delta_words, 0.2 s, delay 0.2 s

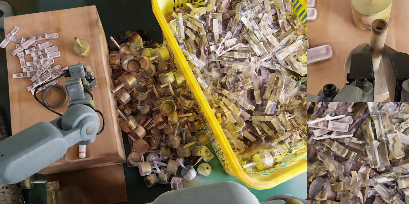R 445 913 397, -44 57 69, 83 -2 55, 101. L -242 1010 410, -17 61 77, 98 0 22, 10. Camera 1105, 0 96 28, 100 0 0

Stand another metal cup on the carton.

L down 20 near 1 tipaway 0 close 10
